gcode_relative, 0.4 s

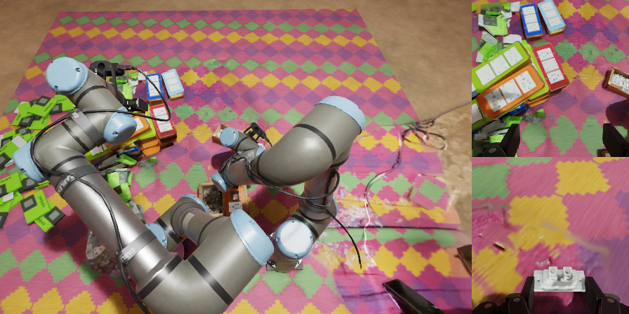R 469 -173 26, 34 -49 -80, -82 -57 0, 56. L 373 286 421, 47 -3 -88, -1 -100 3, 87. Camera -173 -39 1059, 50 -2 -87, -2 -100 0

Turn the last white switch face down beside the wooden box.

T1 G91 G1 X0.7 Y0.6 Z-0.2 A0.2 B0.0 C0.1 S21.8
T2 G91 G1 X0.0 Y0.0 Z0.0 A0.0 B0.0 C0.0 S87.4
